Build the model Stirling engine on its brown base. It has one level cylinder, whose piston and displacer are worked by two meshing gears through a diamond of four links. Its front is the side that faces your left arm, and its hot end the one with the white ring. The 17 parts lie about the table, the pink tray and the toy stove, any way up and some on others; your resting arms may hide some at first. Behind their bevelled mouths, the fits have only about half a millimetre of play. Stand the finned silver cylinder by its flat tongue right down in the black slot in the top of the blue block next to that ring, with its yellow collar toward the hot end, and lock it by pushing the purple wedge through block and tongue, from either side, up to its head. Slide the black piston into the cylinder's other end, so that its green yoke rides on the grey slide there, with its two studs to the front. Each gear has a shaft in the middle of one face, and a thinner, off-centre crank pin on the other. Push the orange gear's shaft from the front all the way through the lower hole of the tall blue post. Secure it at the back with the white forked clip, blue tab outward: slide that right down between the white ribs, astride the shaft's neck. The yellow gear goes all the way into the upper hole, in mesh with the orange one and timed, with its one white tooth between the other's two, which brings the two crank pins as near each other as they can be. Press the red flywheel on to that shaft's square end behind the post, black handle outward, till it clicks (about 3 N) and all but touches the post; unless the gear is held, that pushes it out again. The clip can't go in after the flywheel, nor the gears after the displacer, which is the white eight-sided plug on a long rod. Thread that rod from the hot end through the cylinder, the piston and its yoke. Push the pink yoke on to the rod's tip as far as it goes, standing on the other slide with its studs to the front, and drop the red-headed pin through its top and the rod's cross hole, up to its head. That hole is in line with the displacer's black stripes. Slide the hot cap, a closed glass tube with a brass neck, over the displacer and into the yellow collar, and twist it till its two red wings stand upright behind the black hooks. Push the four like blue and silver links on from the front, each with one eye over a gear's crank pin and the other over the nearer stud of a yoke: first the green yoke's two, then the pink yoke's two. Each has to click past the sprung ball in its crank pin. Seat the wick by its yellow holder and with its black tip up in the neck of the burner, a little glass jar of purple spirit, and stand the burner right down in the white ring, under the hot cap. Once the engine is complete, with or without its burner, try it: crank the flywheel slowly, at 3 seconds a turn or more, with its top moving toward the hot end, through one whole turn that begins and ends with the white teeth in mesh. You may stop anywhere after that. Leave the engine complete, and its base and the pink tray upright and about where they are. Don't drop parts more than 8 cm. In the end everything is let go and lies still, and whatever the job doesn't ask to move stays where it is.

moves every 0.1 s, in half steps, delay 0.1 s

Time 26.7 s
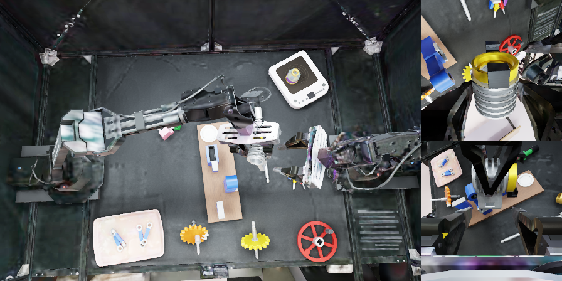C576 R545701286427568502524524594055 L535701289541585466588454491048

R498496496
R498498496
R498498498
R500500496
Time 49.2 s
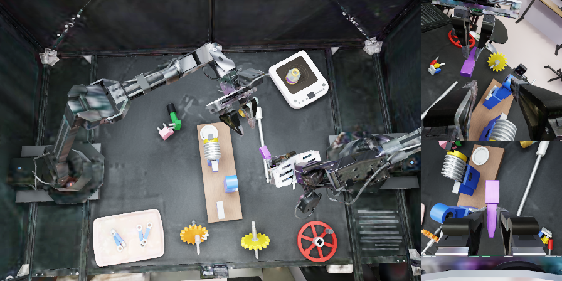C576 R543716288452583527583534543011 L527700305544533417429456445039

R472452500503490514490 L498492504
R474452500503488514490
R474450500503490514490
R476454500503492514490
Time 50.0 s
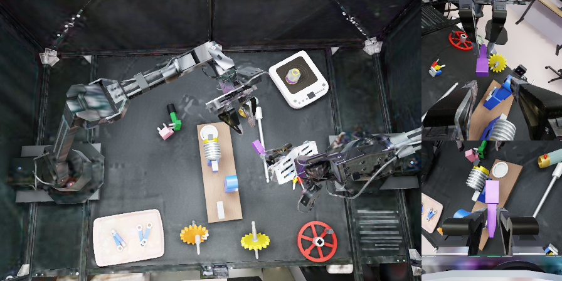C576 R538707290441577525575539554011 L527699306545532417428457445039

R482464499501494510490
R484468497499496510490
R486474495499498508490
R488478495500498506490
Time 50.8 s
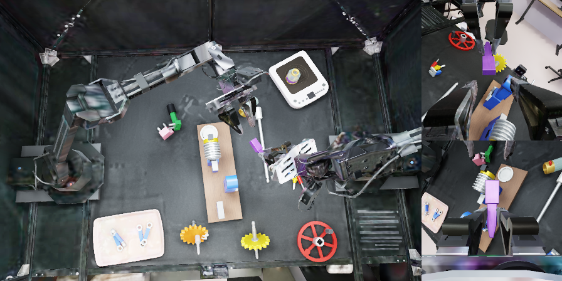C576 R536703290438575524572541556011 L527699306545532417428457445039

R494490498
R498496498
hold
hold
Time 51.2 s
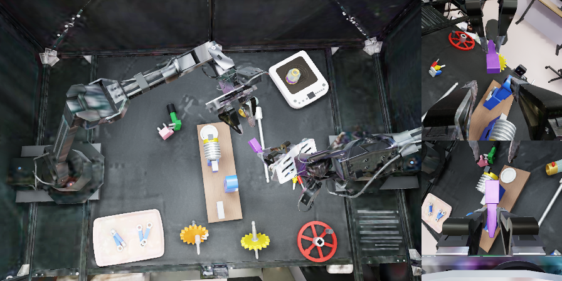C576 R535702290437574524571542556011 L527699306545532417428457445039

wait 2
L505504486498498498500
L512510473496498496500
L512512473
L512514467
L512514463
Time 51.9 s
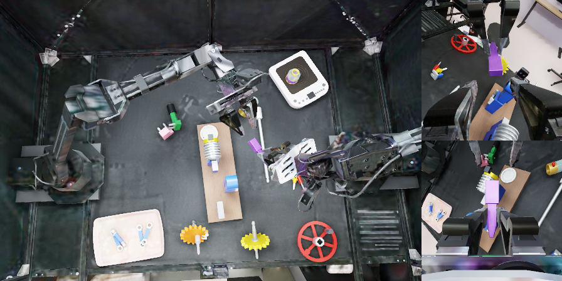C576 R535702290437574524571543556011 L528699304547530417428458444039

L512512465
L510512469
L510510473
L508510472
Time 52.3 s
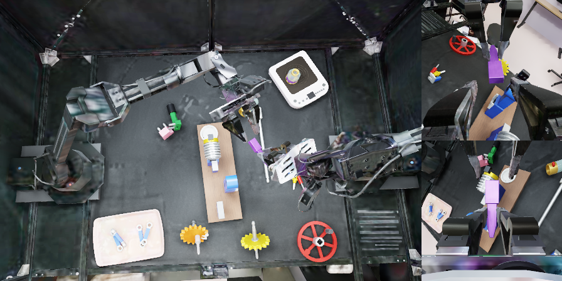C576 R535702290437574524571543556011 L530701301547530417428458444039

L510512473
L510514471
L508512476
L503510480
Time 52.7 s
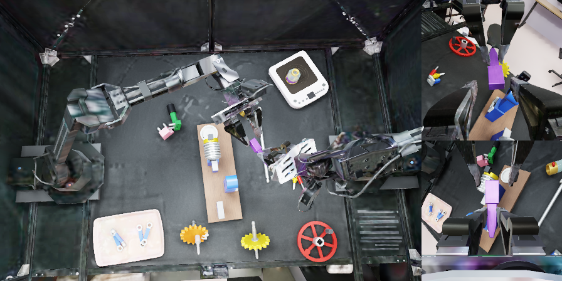C576 R535702290437574524571543556011 L531701298547530417428459444039

L501510486
L501510488
L501508488
L501508488
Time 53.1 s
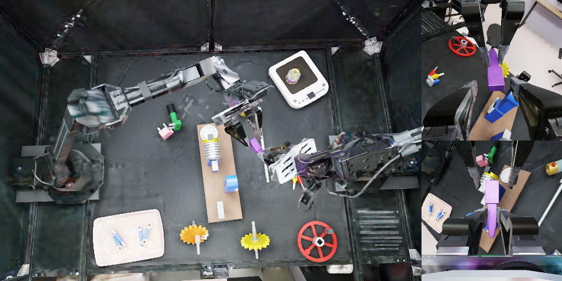C576 R535702290437574524571543556011 L531701298547530417428458444039

L503506488
L500506494
L500504496
L500506500
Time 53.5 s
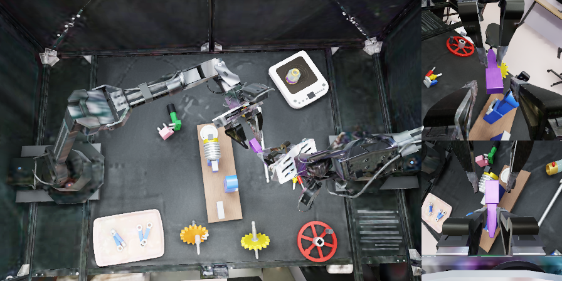C576 R535702290437574524571543556011 L531702296546530417428458445039

hold
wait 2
L502502500500500500461
L502502500500500500461
L502502500500500500476
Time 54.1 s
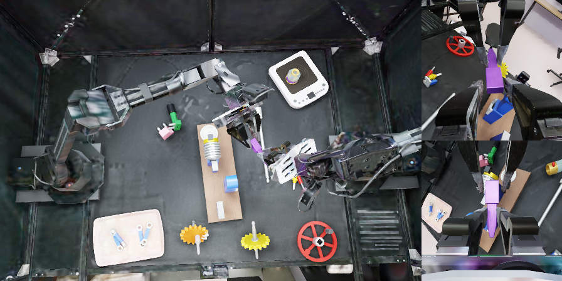C576 R535702290437574524571543556011 L531702296546530417428458445022

L502502500498500500481
L500500500500500500481
L502502500498500500481
hold
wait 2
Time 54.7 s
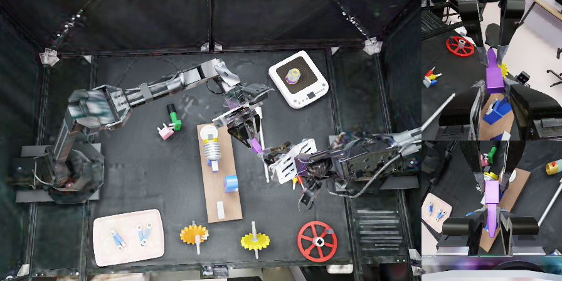C576 R535702290437574523571543556011 L531702296546530416428458445020

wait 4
R500500502502500500514
R500500502502500500511
R500500500502500500508
hold
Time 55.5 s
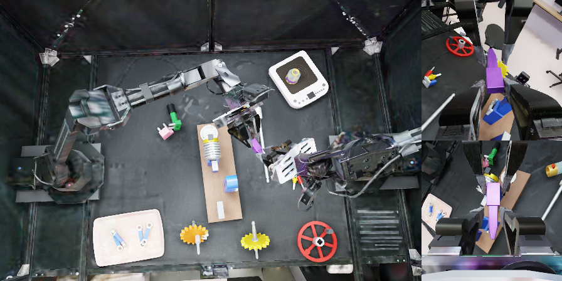C576 R535702290437573524571542557021 L531703296546529416428457445020

hold
L498496498
R516484493
R531468488
R537456484
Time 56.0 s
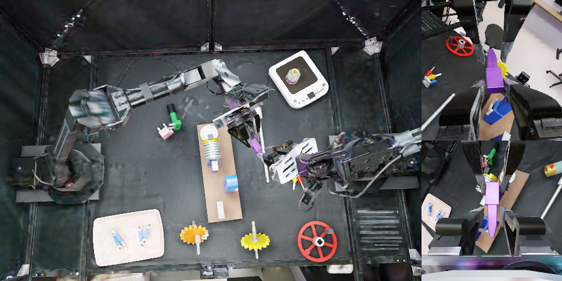C576 R537700290437574525571542557021 L531703296546529416428457445020

R539452485
R525468490
R512486495
R502496500
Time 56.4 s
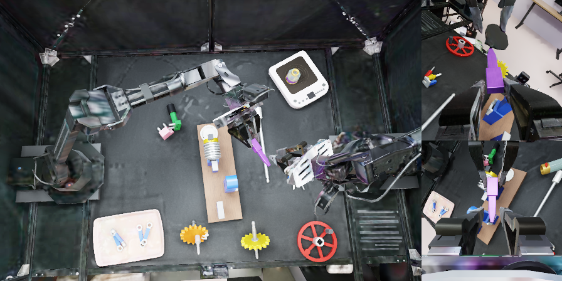C576 R542694288437574524571542557021 L531703296546529416428457445019

hold
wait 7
L474488506504494502490
L447478511508488507490
L435470514510484507490
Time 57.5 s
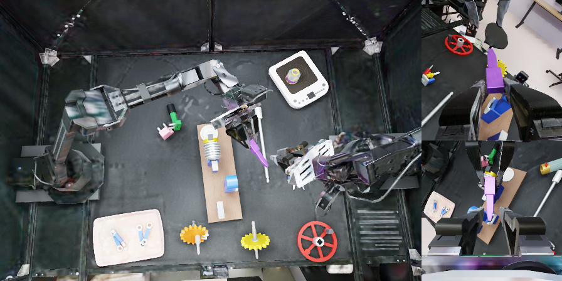C576 R543693287437573524571542557021 L529702296546531417429457444019

L439484520511476511490
L442504522515468515490
L451520521517462519490
L457530521517460519490
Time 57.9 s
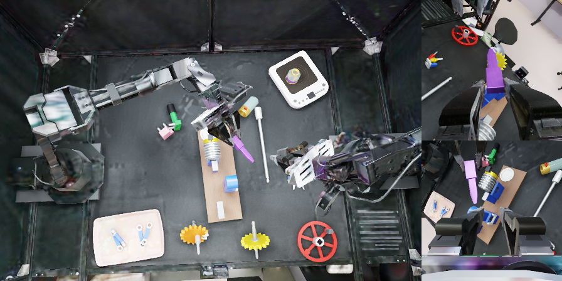C576 R543693288437573524571542557021 L518698297556541427440459431019

L460540525517460519490
L462546530517460517490
L464550530519460515490
L464552532519460515490
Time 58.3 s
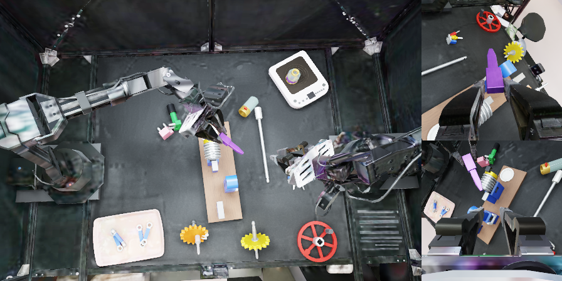C576 R543693288437573524571542557021 L510702301566554448463463415019

L464554534519460513490
L464554530519462511490
L462554534519462509490
L459554537522462507490
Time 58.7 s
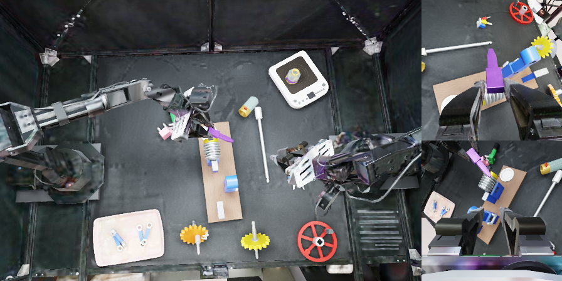C576 R543693288437573524571542557021 L503709307573563472487473405019

L459552539522462503490
L457550539524462502490
L457548539524464500490
L457542539526466496490
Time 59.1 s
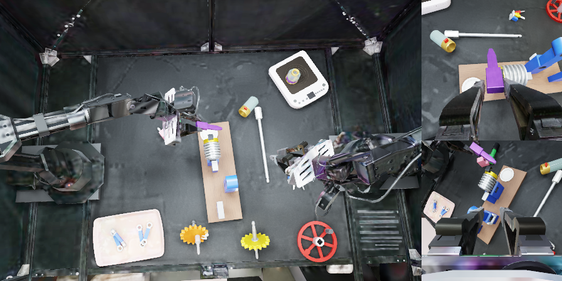C576 R543693287437574524571542557021 L495715313576564499510487401019

L457538537527468490490
L456532535527470488490
L456528527525472482490
L459526521525476480490
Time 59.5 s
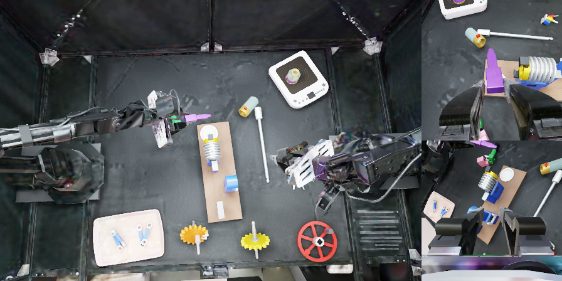C576 R543693287437574524571542557021 L486717319579556525529501404019

L462520505526486474490
L464518496530494470490
L468516474526504468490
L471518458520510467490
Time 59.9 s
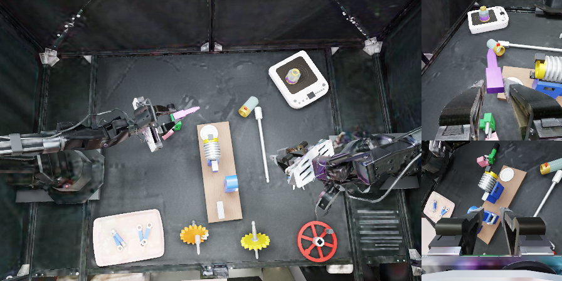C576 R543693287437574524571542557021 L478718321584535541540509409019

L474524438512520469490
L479532424506526472490
L488534441503520484490
L496548442496522496490
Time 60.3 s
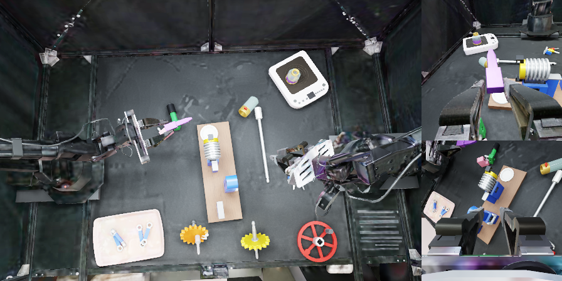C576 R543693287437574524571542557021 L474718312593512535534509406019

L500564438490526501490
L502572436488528503490
L510580447489524509490
L515588457489518515490
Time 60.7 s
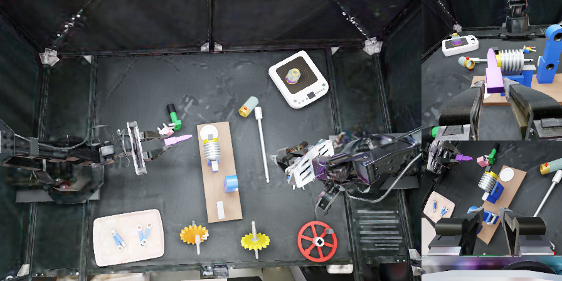C576 R543693287437574524571542557021 L474725302597509522522504403020

L518586465489514517490
L516568473491512515490
L515558483493508514490
L515554489493506512490
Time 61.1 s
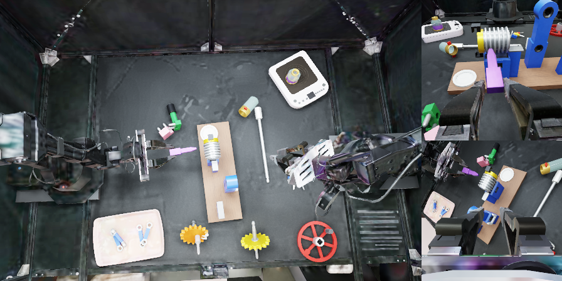C576 R543693287437574524571542557021 L476736298597517515515501401019

L513550491493506512490
L511544491495504510490
L509538493495502510490
L506536494495502508490
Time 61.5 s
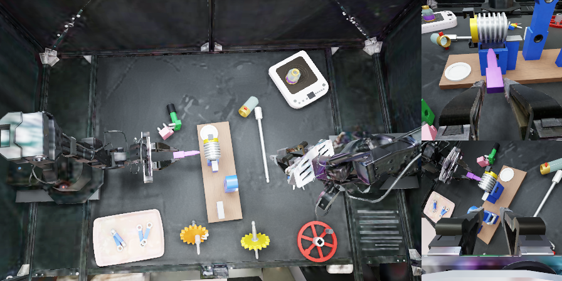C576 R543693287437574524571542557021 L478741297597521513513500401020

L505536492495504508490
L504536494495504508490
L506536494495502508490
L502530496495502508490
